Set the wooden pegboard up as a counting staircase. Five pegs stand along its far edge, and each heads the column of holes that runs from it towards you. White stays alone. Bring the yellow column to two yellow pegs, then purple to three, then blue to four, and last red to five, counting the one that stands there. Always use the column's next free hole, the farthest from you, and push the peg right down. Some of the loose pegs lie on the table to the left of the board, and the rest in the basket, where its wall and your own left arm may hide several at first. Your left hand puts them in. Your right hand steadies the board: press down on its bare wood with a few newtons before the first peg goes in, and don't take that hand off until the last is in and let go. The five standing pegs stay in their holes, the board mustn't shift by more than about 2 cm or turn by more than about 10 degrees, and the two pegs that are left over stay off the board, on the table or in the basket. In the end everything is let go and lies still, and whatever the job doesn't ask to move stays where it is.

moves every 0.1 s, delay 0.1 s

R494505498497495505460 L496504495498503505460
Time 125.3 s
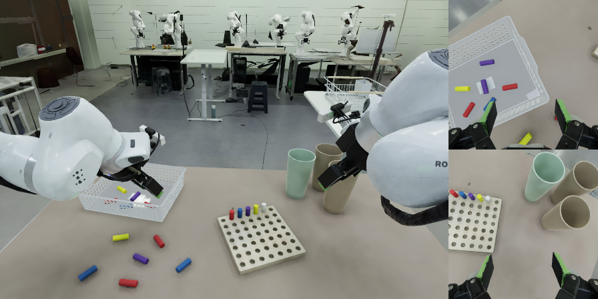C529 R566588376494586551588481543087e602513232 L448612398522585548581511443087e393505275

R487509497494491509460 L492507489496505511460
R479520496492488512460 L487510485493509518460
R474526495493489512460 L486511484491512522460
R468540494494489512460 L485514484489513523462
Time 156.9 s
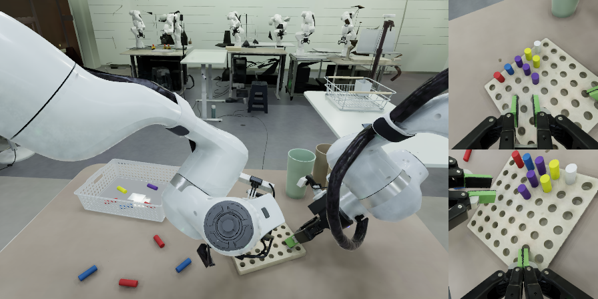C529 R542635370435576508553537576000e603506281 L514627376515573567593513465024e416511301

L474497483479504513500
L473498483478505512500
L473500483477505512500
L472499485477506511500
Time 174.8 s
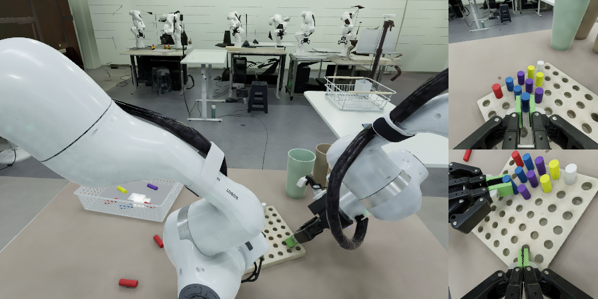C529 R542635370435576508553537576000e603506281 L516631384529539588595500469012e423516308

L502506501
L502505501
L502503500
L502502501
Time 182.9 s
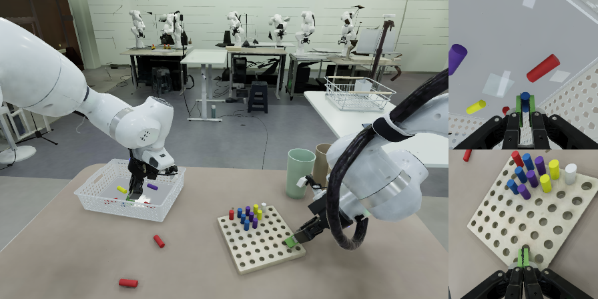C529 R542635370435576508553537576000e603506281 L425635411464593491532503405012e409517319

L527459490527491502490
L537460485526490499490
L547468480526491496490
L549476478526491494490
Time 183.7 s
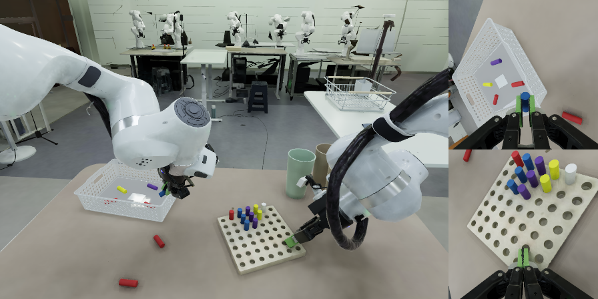C529 R542635370435576508553537576000e603506281 L463614397473583549561554442012e405506291

L552503476520495481490
L552504476520496480490
L551507479517497480490
L531505489511499487490
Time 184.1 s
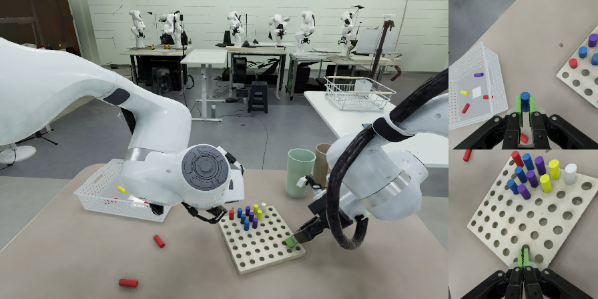C529 R542635370435576508553537576000e603506281 L486615386492572569580546461012e407506288

L531507490510499487490
L520500496507498490490
L535508487510500487490
L521505494507499490490
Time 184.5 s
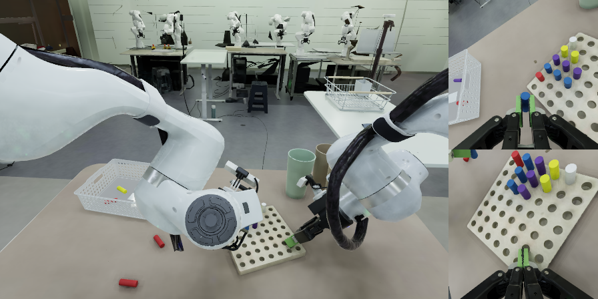C529 R542635370435576508553537576000e603506281 L500619381505562578589533468012e413508291

L536510490510501485490
L536512493511500478490
L542516492514503474490
L524516501511502479490
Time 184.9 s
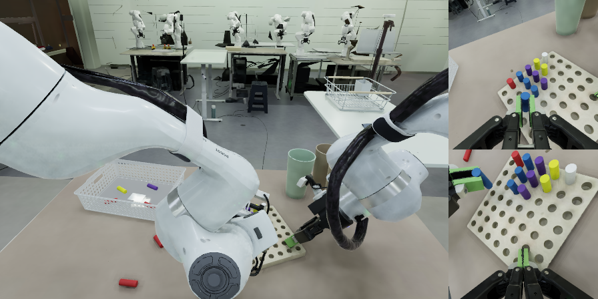C529 R542635370435576508553537576000e603506281 L513624376520550585594515470012e419511296

L515509508508502485490
L506500507504501492490
L503497502501500497490
L500494501
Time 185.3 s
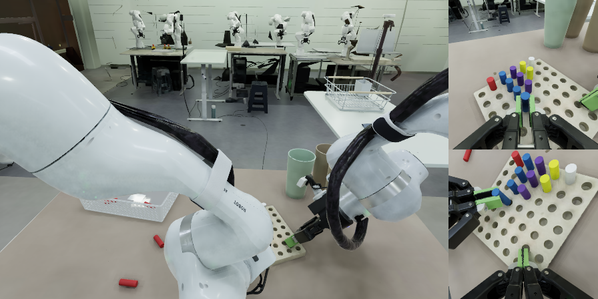C529 R542635370435576508553537576000e603506281 L518629377529538588595500468012e425515301

L500494501
L500496501
L500496501
L500496501
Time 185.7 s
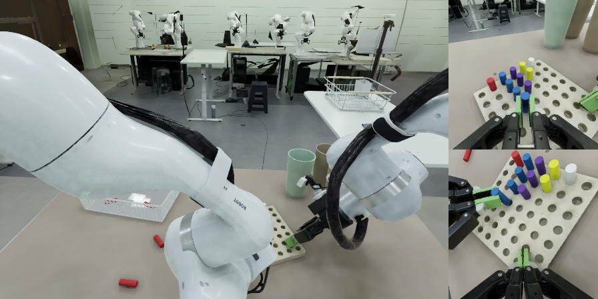C529 R542635370435576508553537576000e603506281 L518629377529538588595500468012e425514301

L500498501
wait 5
L500502501
L500504501500500499490
L500506501
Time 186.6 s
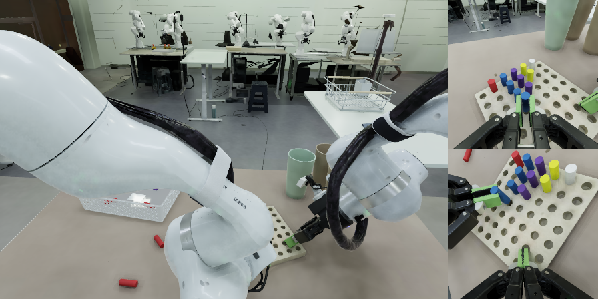C529 R542635370435576508553537576000e603506281 L518628378529538588595500469012e425514301

L501507501
L501504500
L502504500
L501506500
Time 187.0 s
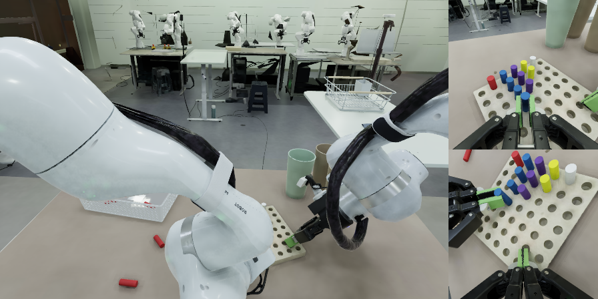C529 R542635370435576508553537576000e603506281 L518631378529538588595499469012e426515302

L501506501
L501505501
L502504500
L502503500
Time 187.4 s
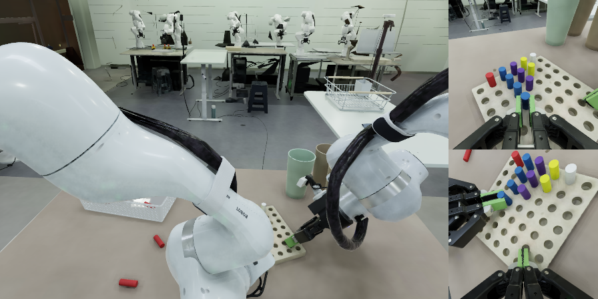C529 R542635370435576508553537576000e603506281 L518633378529538588595499469012e427516303

hold
hold
hold
hold
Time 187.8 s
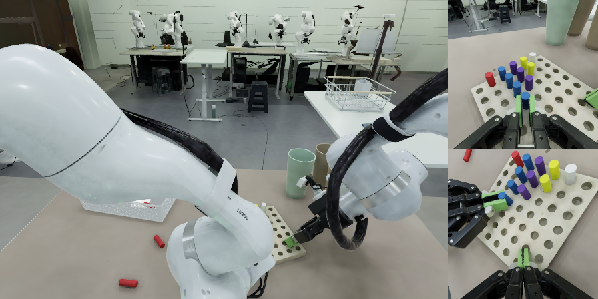C529 R542635370435576508553537576000e603506281 L518633378529538588595499469012e427516304

hold
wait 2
L500500500499501500514
L500499500499501500512
L499499500500500500512
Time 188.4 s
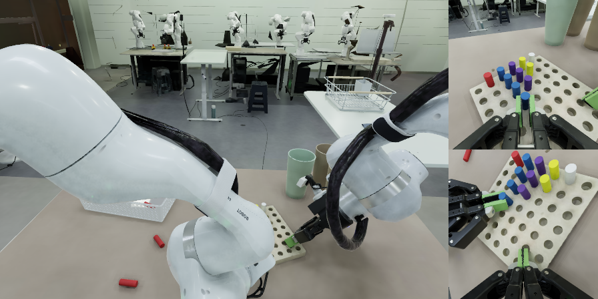C529 R542635370435576508553537576000e603506281 L519633378530538587595499468016e427516304

L499495501
L497492496
L493489491
L481482488490495499500
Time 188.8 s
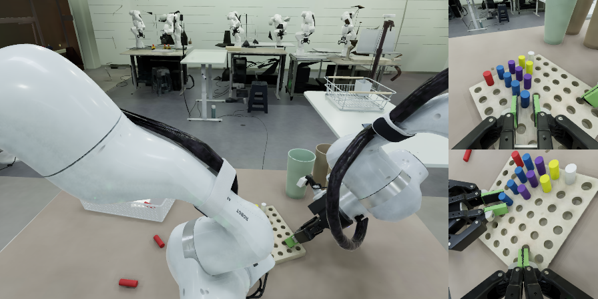C529 R542635370435576508553537576000e603506281 L518633377530538587595499468024e426515302

L472479486479492498500
L465479492475491498500
L460487496476489497500
L460499496476488498500
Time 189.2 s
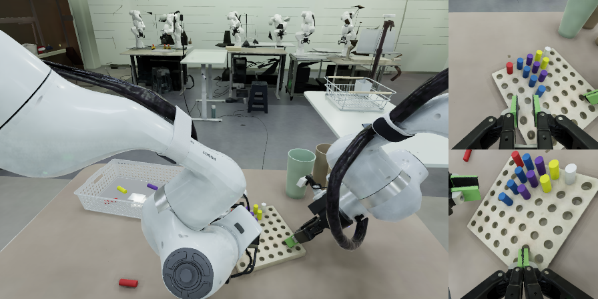C529 R542635370435576508553537576000e603506281 L507626373523561576597487481024e414509293

L464495499476489498500
L464495501478490498500
L476498499486493498500
L480499498487494499500
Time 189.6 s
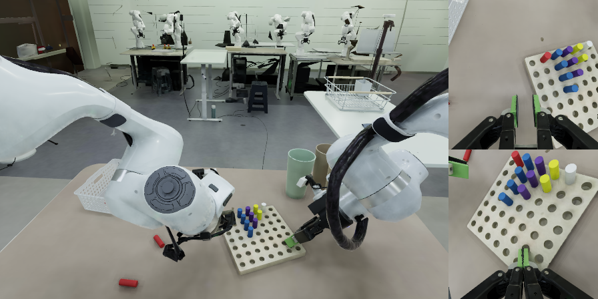C529 R542635370435576508553537576000e603506281 L492626373515582556598480502024e406506288

L485499498490494499500
L476498501486493498500
L481498499489494498500
L475500499483493498500
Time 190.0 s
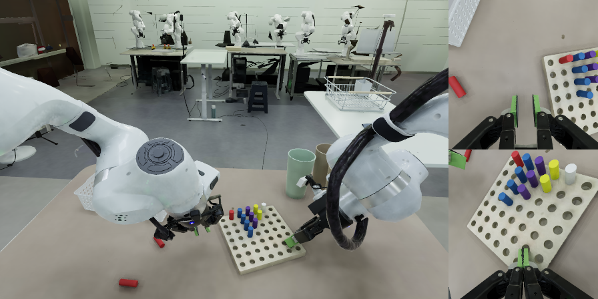C529 R542635370435576508553537576000e603506281 L485626373513590542597479516024e403505286

L468501500479489497500
L461501502474487495500
L464500503475488495500
L469502502476488496500
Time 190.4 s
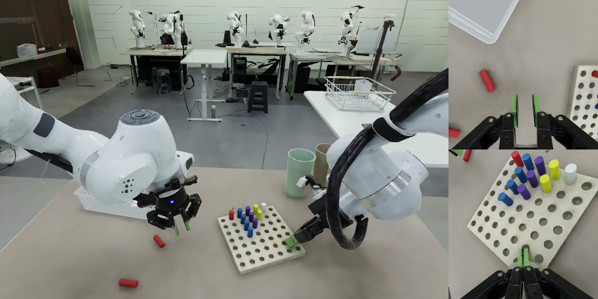C529 R542635370435576508553537576000e603506281 L470628375512598515591483539024e400505286

L469504504476488496500
L467504505476488495500
L476502503481491496500
L485502502486495497500
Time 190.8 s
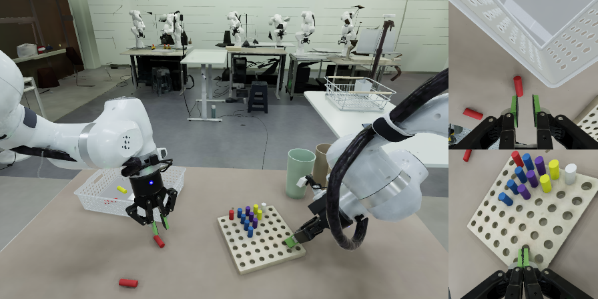C529 R542635370435576508553537576000e603506281 L456630377517597484580496559024e401506293

L497501499493498498500
hold
L502496498
L502497497
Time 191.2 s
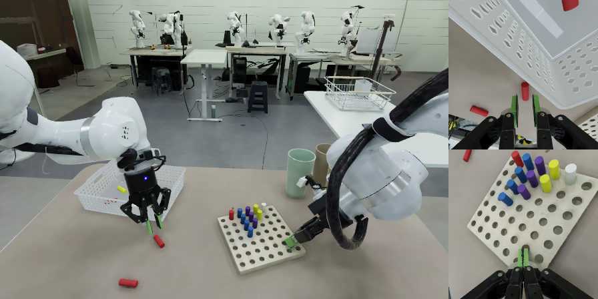C529 R542635370435576508553537576000e603506281 L453631378519595476578501562024e402507298

L502498497
L501498498
hold
hold
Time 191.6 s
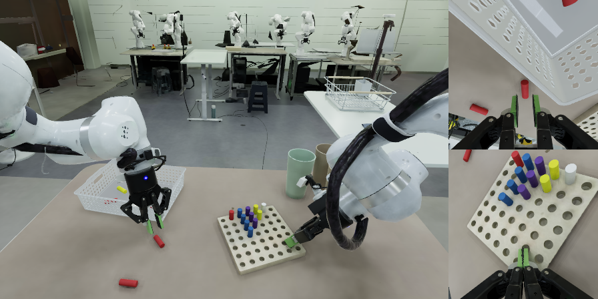C529 R542635370435576508553537576000e603506281 L454631377519595476578500562024e402507297

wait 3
L502504498499500499500
L504509495497500498500
L503512497496500497500
L501512501496500497500
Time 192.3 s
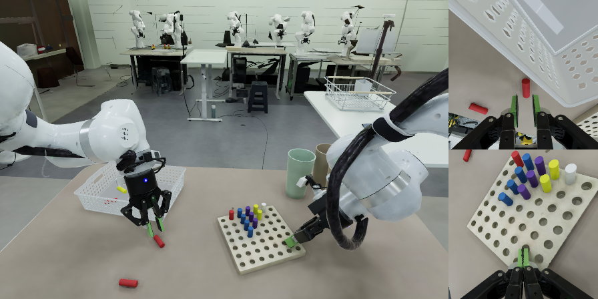C529 R542635370435576508553537576000e603506281 L455633375521594473578500562024e403508298

L500512503
L500515501
L501513501
L501509501
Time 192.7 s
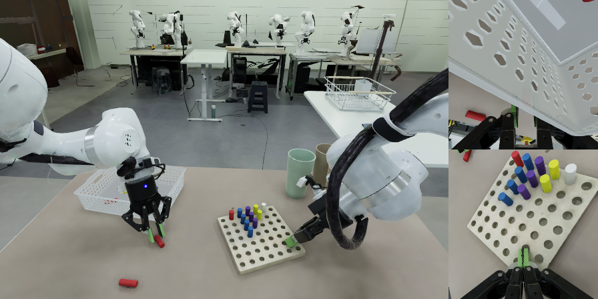C529 R542635370435576508553537576000e603506281 L454638375523592470578500562024e405509302

L501503502500500500475
L501502501500500500475
L501502501500500500480
L500501501500500500488
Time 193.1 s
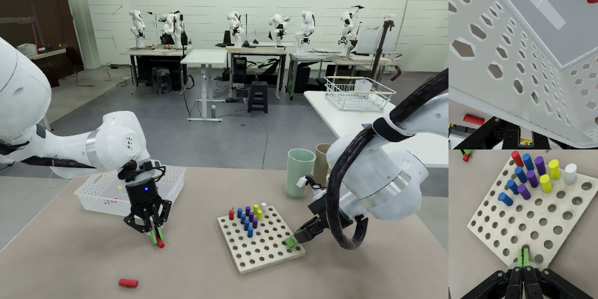C529 R542635370435576508553537576000e603506281 L455639375524592470578500562012e406509303

L500501501500500500488
L500501501500500500488
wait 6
L504496501505502503490
L508490501510505505490
L518484500518509507490
L522482499521511508490
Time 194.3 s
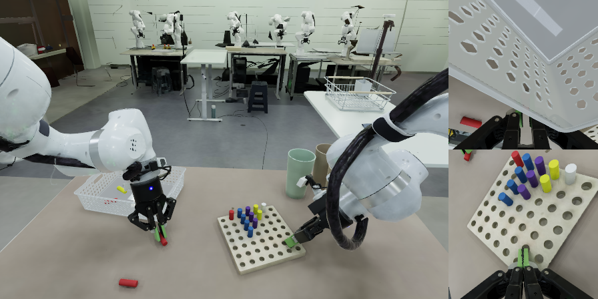C529 R542635370435576508553537576000e603506281 L458637377518596479582497557012e405508300

L525485501523512509490
L525489502523513509490
L525489504524513508490
L525489503524513508490
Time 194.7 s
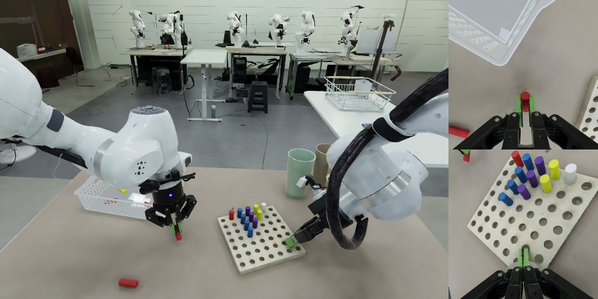C529 R542635370435576508553537576000e603506281 L469632378506599510593491537012e403506292

L526490505523513507490
L527490506523514506490
L527492507524514504490
L528493507525514503490
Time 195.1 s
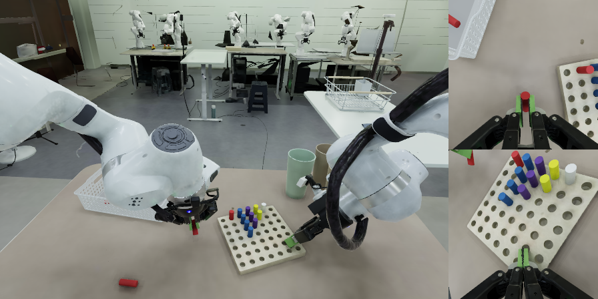C529 R542635370435576508553537576000e603506281 L481628379503591541599492512012e405506290

L526494508523513502490
L519495507516509501490
L521495507517509500490
L525495510521512500490
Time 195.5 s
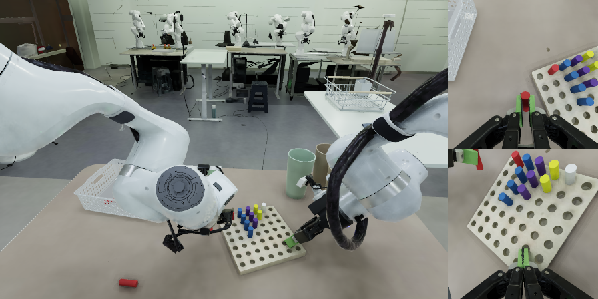C529 R542635370435576508553537576000e603506281 L491626381509577563600494493012e409507292

L533495510525514498490
L533501512524514497490
L530502515524513496490
L521504514519510495490
